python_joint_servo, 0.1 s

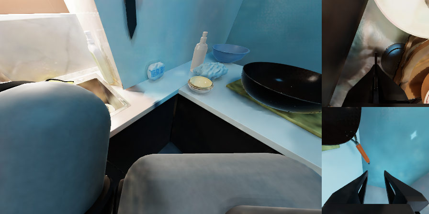R joints 59 49 128 -149 -21 38 -72, 215 -536 236, 49 -86 -13, 19 -4 98, 41. L joints -41 85 -56 -68 45 23 -50, 362 608 -168, 22 -11 -97, -34 -94 3, 5. Torso joints 359. Base. Camera 63 61 311, 70 -1 -72, -1 -100 0
right.servo_j([1.038, 0.860, 2.238, -2.608, -0.361, 0.667, -1.252])
right.gripper.move(0.041)
left.servo_j([-0.715, 1.489, -0.976, -1.186, 0.782, 0.395, -0.869])
left.gripper.move(0.005)
torso.move(0.359)
base.move(0.000, 0.000, 0.000)

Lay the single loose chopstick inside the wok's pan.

right.gripper.move(0.042)
left.servo_j([-0.768, 1.515, -0.981, -1.235, 0.670, 0.378, -0.949])
left.gripper.move(0.000)
